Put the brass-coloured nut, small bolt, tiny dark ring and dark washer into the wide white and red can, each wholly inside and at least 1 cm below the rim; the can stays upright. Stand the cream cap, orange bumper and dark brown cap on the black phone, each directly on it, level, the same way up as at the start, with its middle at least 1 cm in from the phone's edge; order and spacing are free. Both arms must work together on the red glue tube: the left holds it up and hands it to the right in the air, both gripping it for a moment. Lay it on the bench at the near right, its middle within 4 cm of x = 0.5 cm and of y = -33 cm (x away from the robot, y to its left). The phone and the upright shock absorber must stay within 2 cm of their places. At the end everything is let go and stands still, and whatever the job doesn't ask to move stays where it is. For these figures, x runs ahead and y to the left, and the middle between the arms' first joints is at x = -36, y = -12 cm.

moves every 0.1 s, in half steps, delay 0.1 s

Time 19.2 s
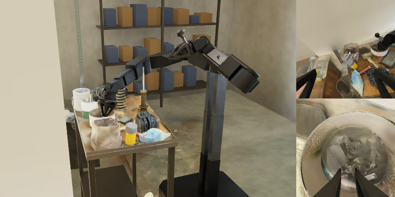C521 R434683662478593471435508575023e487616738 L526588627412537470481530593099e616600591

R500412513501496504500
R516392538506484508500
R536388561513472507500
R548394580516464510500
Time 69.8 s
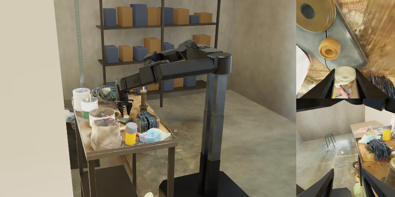C521 R516649719533520408406516470049e507630839 L464689673510597476591500541033e517604651

L495508502
L495506502
L497504503
L498502506
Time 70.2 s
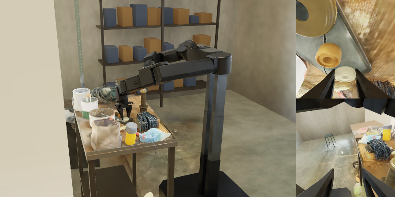C521 R516649719533520408406516470049e507630839 L464693672511596476591500542034e516606652

L498500506
L498500506
L498500506
L498500506
L498500506
L501500504
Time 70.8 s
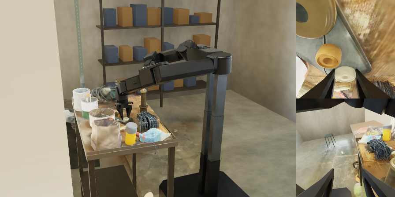C521 R516649719533520408406516470049e507630839 L464693672511596476591500541034e516607653

hold
hold
L501500503502500501516
L499500502502500501516
L501500503501502498512
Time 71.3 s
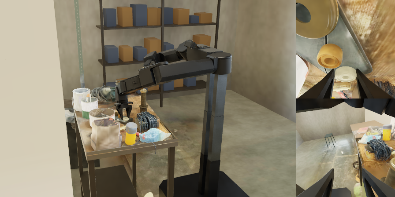C521 R516649719533520408406516470049e507630839 L463693672510596476591501542041e516607653

hold
hold
hold
hold
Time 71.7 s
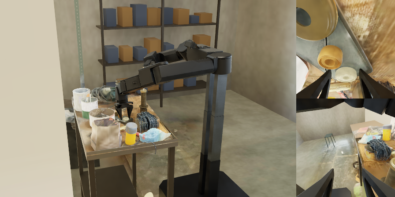C521 R516649719533520408406516470049e507630839 L464693673510596476591501541047e516606653

L501494498
L501486496
L501476498
L497468497
L496454494
L491438488
